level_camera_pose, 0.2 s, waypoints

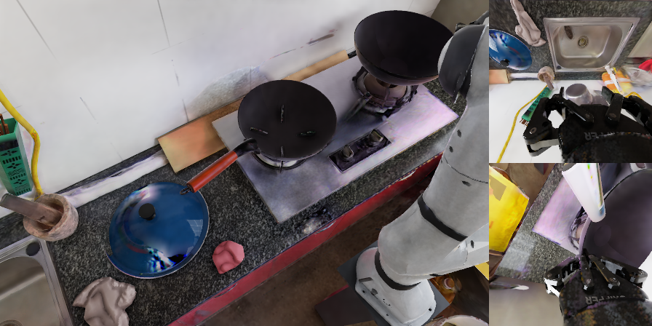R 629 691 767, -29 95 14, -88 -32 34, 5. L -611 559 -28, -25 88 41, -85 0 -53, 88. Camera 971, 0 87 49, 100 0 0
R657673442471595514412468534005 L347640243475588541415500447088

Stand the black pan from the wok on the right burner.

R660679442471595512412468535001
